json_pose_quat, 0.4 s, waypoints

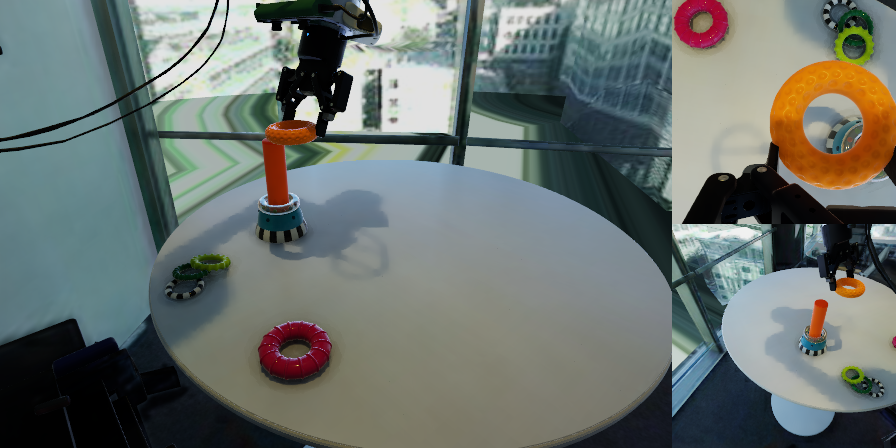R 585 141 221, -42 -9 -90, -16 99 -3, 77. Camera 203 -435 410, 54 70 -47, 78 -62 -2
{"arm": {"position": [0.585, 0.141, 0.221], "rotation": [0.216, 0.076, -0.973, 0.030], "gripper": 0.077}}

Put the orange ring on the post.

{"arm": {"position": [0.595, 0.225, 0.218], "rotation": [0.218, 0.058, -0.974, 0.015], "gripper": 0.038}}
